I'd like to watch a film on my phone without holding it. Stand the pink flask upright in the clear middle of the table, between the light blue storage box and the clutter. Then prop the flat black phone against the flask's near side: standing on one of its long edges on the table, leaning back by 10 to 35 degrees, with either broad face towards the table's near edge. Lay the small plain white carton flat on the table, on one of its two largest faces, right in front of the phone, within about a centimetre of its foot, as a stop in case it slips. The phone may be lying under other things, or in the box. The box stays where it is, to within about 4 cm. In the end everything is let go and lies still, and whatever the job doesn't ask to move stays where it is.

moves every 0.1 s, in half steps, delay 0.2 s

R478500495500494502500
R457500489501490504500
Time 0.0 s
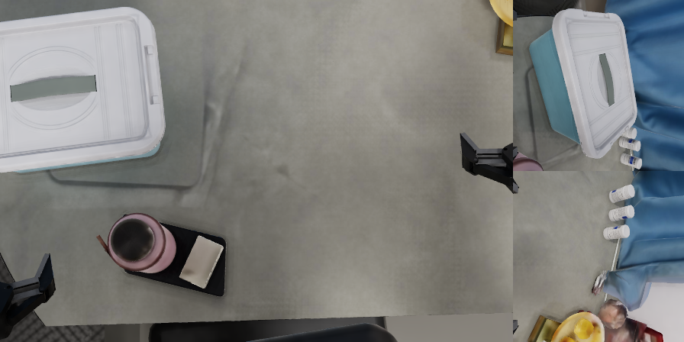C579 R580721312472561574593499536107e588709196 L419716270512558581599501484107e440689147

R438498483503484507500
R428500481500482508500
R426500481500482508500e510490484
R424500480500482508500e513488484
R431502479501482506500
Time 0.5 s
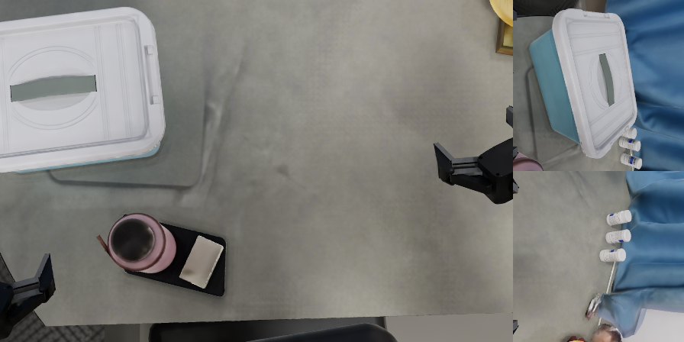C579 R568720310461558572589503546107e587709194 L419716270512558581599501484107e440689147

R427500479503482507500
R427500479501482506500
R427500479501480506500e519492498
R427498479501480504500e524492503
R429500477501482504500
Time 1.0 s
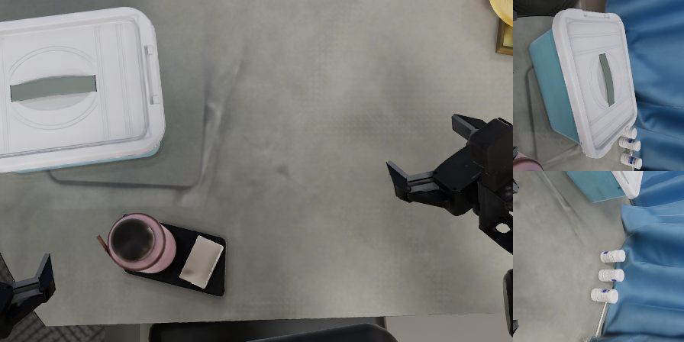C579 R550720305447554565580507559107e588707191 L419716270512558581599501484107e440689147

R425500476501482504500
R427500477501482504500
R427498477501480504500
R427496479502480502500e519500524
R429498479502482500500e521502529
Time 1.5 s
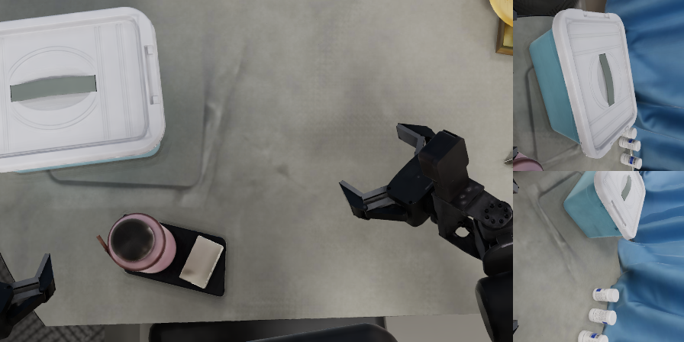C579 R532720299435551556569510571107e592707193 L419716270512558581599501484107e440689147

R430500475502482502500
R428500473502480502500
R430500475502480500500
R429498477502482498500
R430500475500482500500
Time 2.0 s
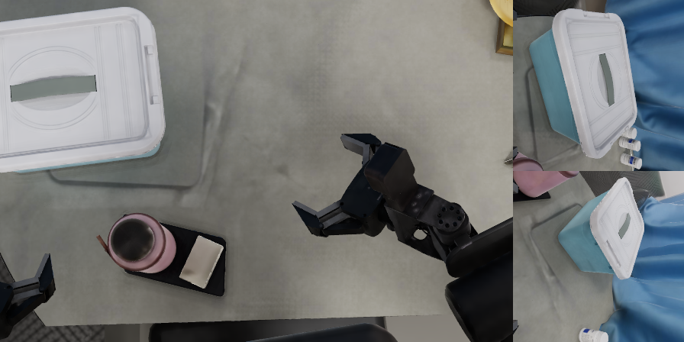C579 R514719293426549546557509582107e594708199 L419716270512558581599501484107e440689147

R428498475500480500500
R432500475502482498500
R430498475505482497500
R430500473503482496500
R430498473503480496500
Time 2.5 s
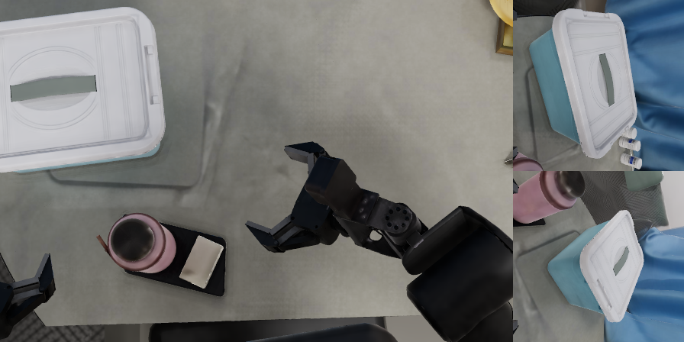C579 R497719287420549534544508590107e592711210 L419716270512558581599501484107e440689147

R430496473503480496500
R430496473503482496500
R430496473503482496500
R430498471503482495500
R430498473503482495500
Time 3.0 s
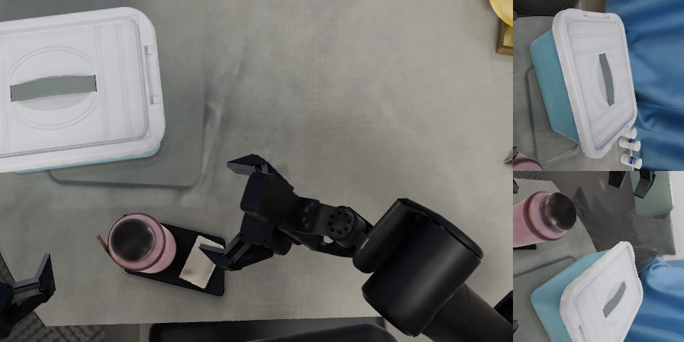C579 R478719279417552521527505596107e584714225 L419716270512558581599501484107e440689147

R430496471503482495500
R434498474503482495500
R459498483503488496500
R466500487503490496500
R462504484503490496500
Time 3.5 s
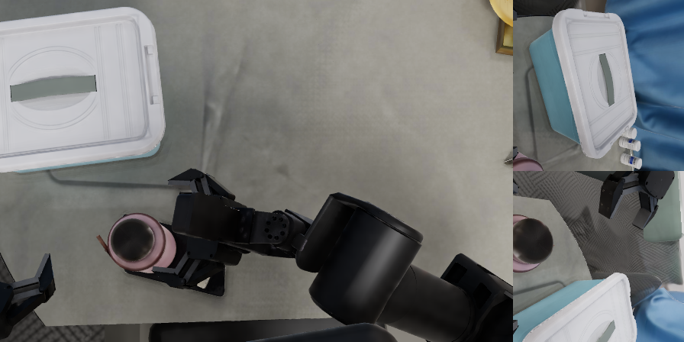C579 R463718273417555510514502599107e574714236 L419716270512558581599501484107e440689147

R461502484503490496500
R472502488500494498500e484492529
R483508494500496498500e497494522
R490514500
R492518498500498498500
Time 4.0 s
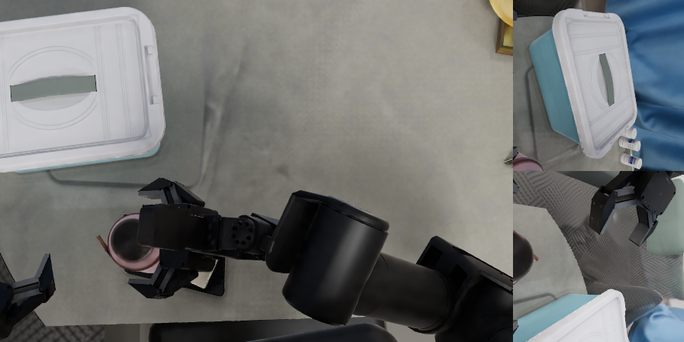C579 R456719270418557506508501600107e569713242 L419716270512558581599501484107e440689147

R495516497
R496514497500498500500
R496514497
R496514497500498498500e507494514
R495514497e507494516
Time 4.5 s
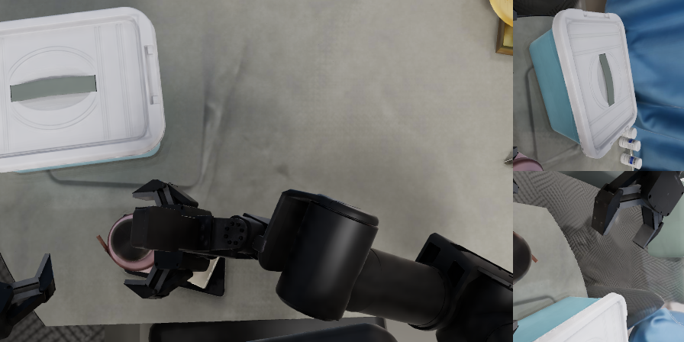C579 R454722270418557505506500600107e569713243 L419716270512558581599501484107e440689147

R498508502
R500504500
hold
hold
R500520500
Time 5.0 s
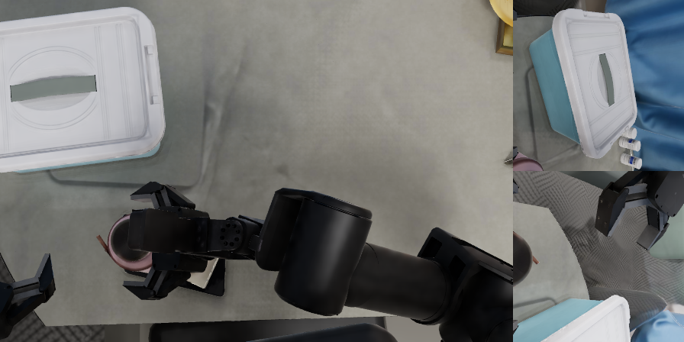C579 R453723269418558504505500600107e570712244 L419716270512558581599501484107e440689147

R500538502
R500558502
R498564502
R500558500
R500548500
R500538500
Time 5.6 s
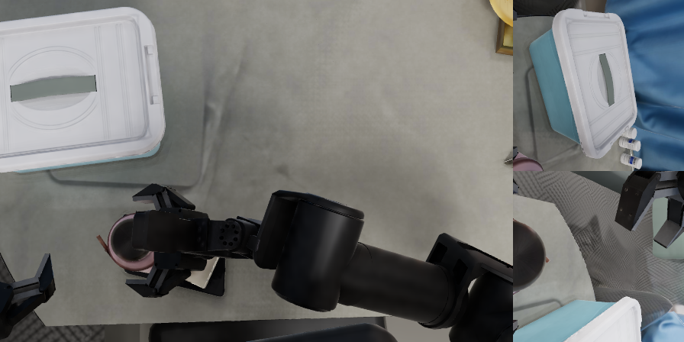C579 R452733270418557504505500600107e573712243 L419716270512558581599501484107e440689147

R500532498
R500520498500500500460e507496506
R500508498500500500460e505496507
R502502500500500498460
R500502500500500498460
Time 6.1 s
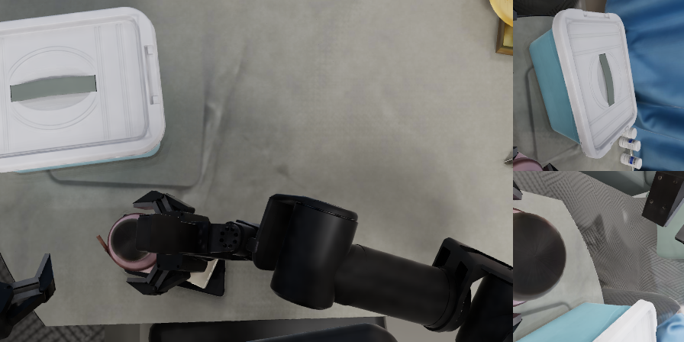C579 R452740270418557504505500600091e575713242 L419716270512558581599501484107e440689147

R500502500500500500460
R500502500500500500460
R500478500
R500456500
R496436501
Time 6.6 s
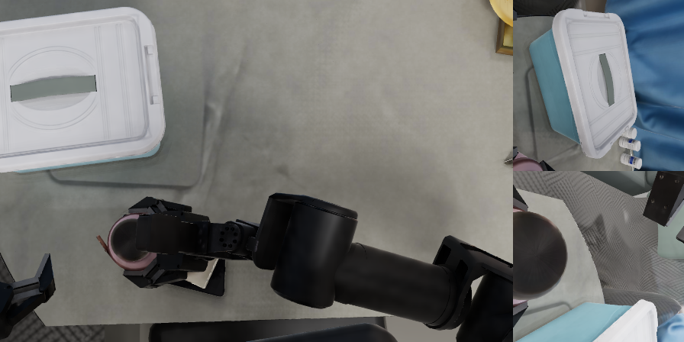C579 R453740270419558504505500600083e575712243 L419716270512558581599501484107e440689147

R491424504503500505490
R493450503
R493474505
R496490501
R496490501
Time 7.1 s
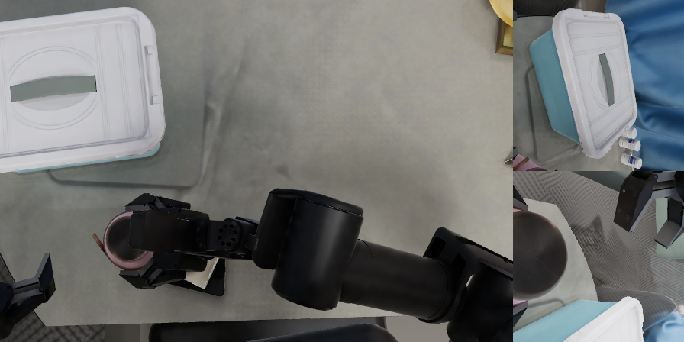C579 R453731270420559504505500600083e572712245 L419716270512558581599501484107e440689147

R496490501
R496490501
R496490501
R496490501
R496492501
R498496502
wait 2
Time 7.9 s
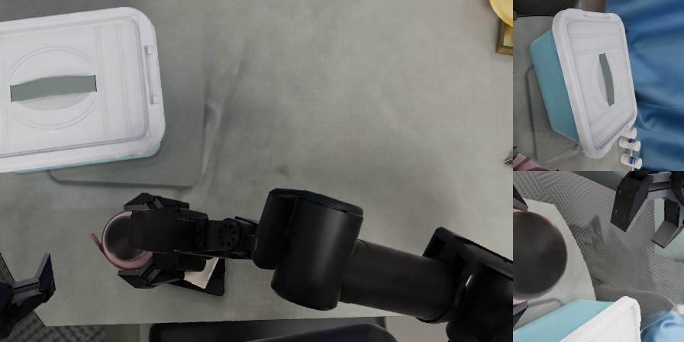C579 R453730270419559504505500600083e572712245 L419716270512558581599501484107e440689147

hold
R515494515 L508506500500508500471
R533488527500504502490 L519512498500516502471
R548486543500508500490 L526522495498524502477e446456483
R552486544500508500490 L532524492498528502493e434452484
R556486546500510500490 L533530489495532503500
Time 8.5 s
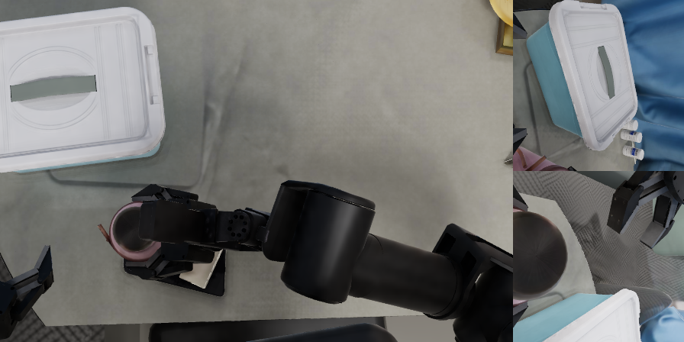C579 R456728274419558506507500600083e575711245 L421717270518557580597502477081e437687146

R555488548500510500490 L539532490495534503500
R556490546500508500490 L538532494495534503500
R556492546500508498490 L540532492498536502500
R556494546500508498490 L540530492498536502500
R556496546500510500490 L539532492496534501500
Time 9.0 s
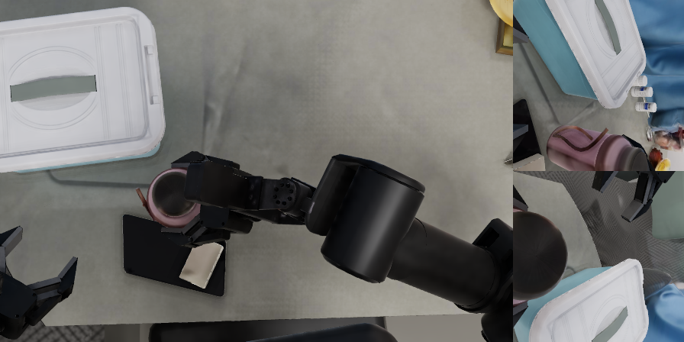C579 R470725285419558511514500599083e584709245 L430724269539560570586504449078e423679146

R558500547500510500490 L540530494498536502500
R558502547500508500490 L540530494499536504500
R558506547500508500490 L538530494497534504500
R559510549500510498490 L540528494498536502500
R558512547500510498490 L540528496498536502500
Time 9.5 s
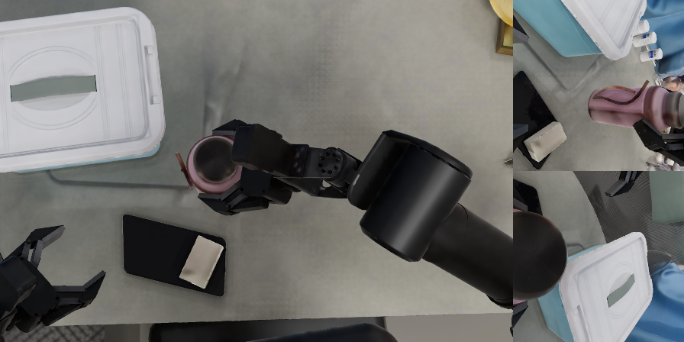C579 R483724296420557517521500598083e593706244 L441731267557562554566504425078e411678153

R558512547500510498490 L538528496497536504500
R558516547498508498490 L538526494499536504500
R558516547498508500490 L538528494500536502500
R560516547500510500490 L538528494498536502500
R560518547500510498490 L538528496497536504500
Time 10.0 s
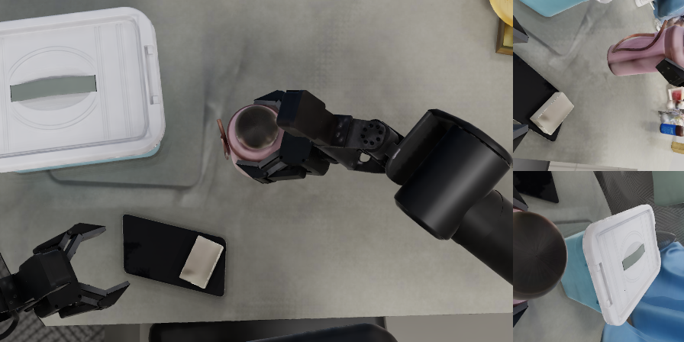C579 R496726308422558523528500596083e601703242 L451738265570564532539504408078e399679165

R558518547498510498490 L538528496499536504500
R558516547498508500490 L538528496500536502500
R560516547498508500490 L538528496500536502500
R562518548498510498490e508496493 L537526498500534502500
R558518547500510498490e506498493 L539526498500534502500
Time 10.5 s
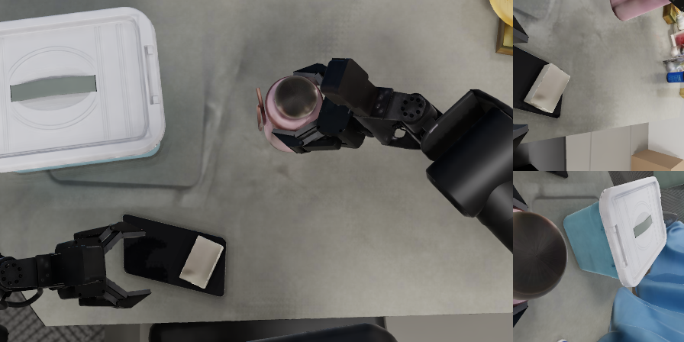C579 R511729321423557529535500594083e606700240 L461746263575566505505502400078e393683183

R556518546500510500490 L539526498500536502500
R548534537500506500490 L541524498498536502500
R541548529498506498490 L539524500500534502500
R524552513 L536522501500532502500
R508544502 L535522499500530502500
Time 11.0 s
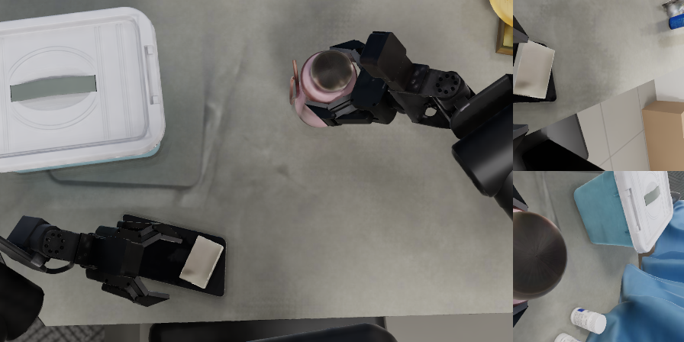C579 R523735331426557534541499591083e607699240 L471753261571568480473500404078e396692196

R501534496 L530518502500524500500
R501528496 L524514501500520500500
R502518498500500500525 L512508500500512500500
R500508498500500500525 L506502501
R502506498498500500522
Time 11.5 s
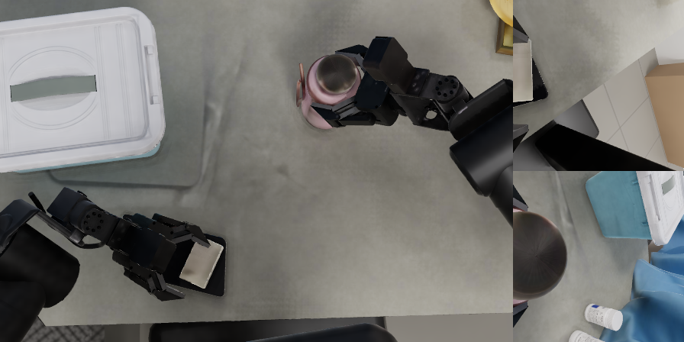C579 R524742332426558534542500591083e606700239 L477757260565568467456499410078e402699205

R505510497498500498507
R505510497
R505510497
R505510497
R525488489
R543468480
R537472487
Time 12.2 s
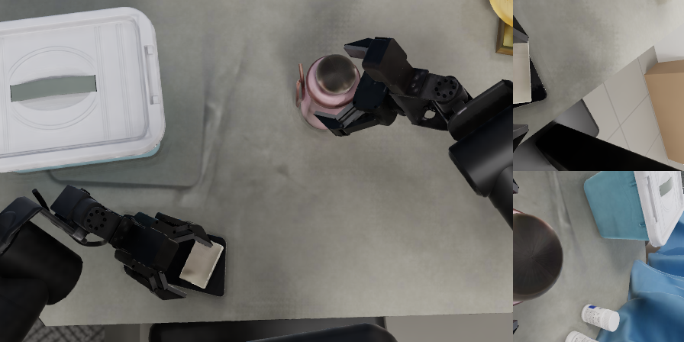C579 R524741331425557534541499591107e607700238 L477758260565568466455499411078e402700205

R538476483498498498500
R548468477496494497500
R544474487
R542478486499494496500e523480488
R543480480497490495500
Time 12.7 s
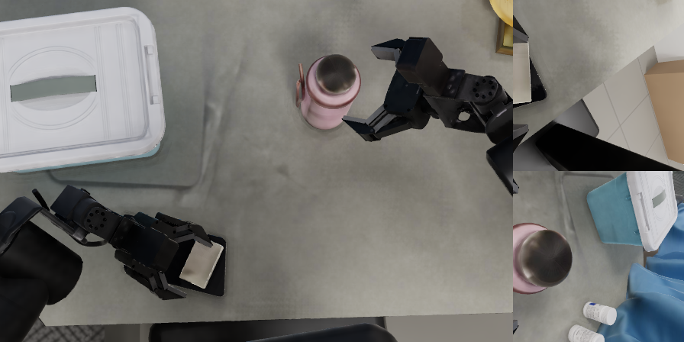C579 R533732327425558533539499592107e615695235 L477758260565568466455499411078e402700205

R536486493499494496500
R530488492496494497500
R531490488496492497500
R534488493499494496500
R526494493499496496500
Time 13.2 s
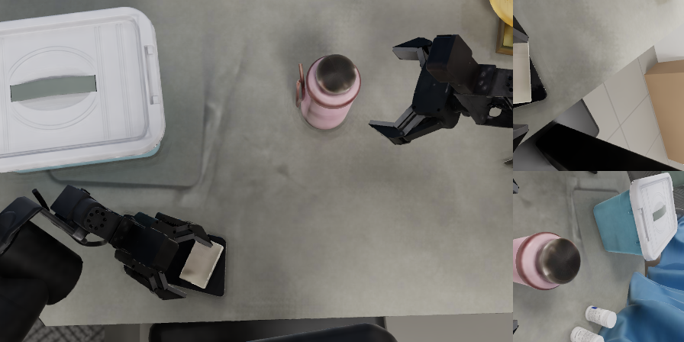C579 R541726324424559526532499595107e620690233 L477758260565568466455499411078e402700205

R522496494498496498500
R518496493
R517498495496498497500
R515500495
R513498497498498498500
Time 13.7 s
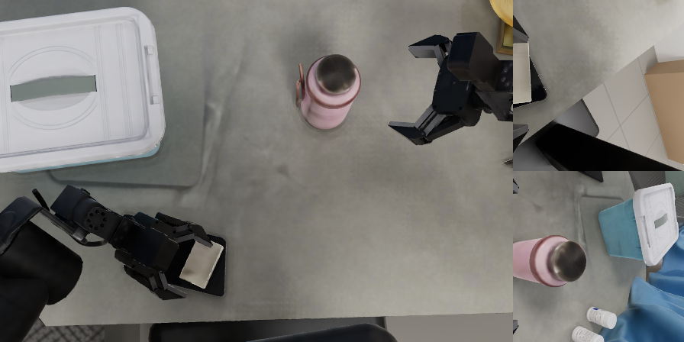C579 R546724323424561523528499596107e623686233 L477758260565568466455499411078e402700205

R513500497
R513500497
R513500497498498498500
R509502498
R506504501
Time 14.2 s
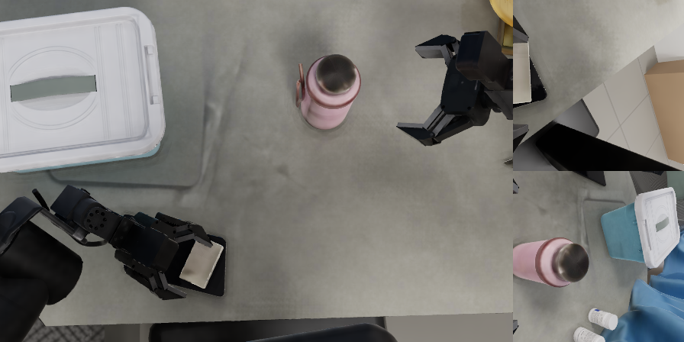C579 R548722322424562521525499597107e624684233 L477758260565568466455499411078e402700205

R504506501
R504506499
R504506499
R504506499
R504506499
R504506499
R504506499
R502504498
R502504498
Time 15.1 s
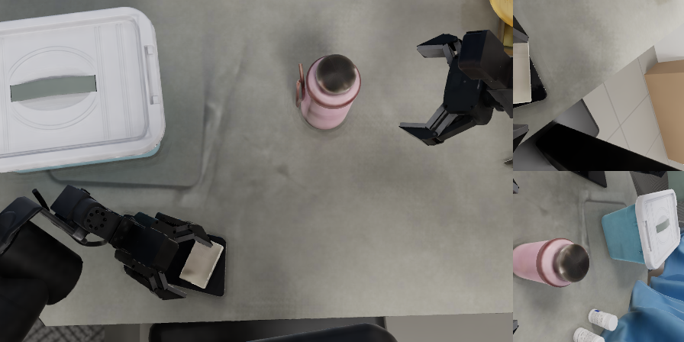C579 R549722322424562520525499597107e625684233 L477758260565568466455499411078e402700206

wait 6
L502512509501496504522
L505524515504494509522
L509528516504494509516
L509528514503494507500
L509526508501494504500
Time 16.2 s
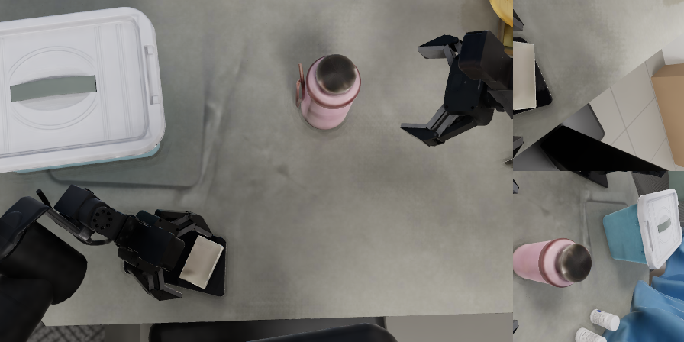C579 R549723322424562520525499597107e625683233 L478761262562572469457499410099e404701206

L510522500
L511520496
L511520494
L507512497500500500460
L502504498500500500460
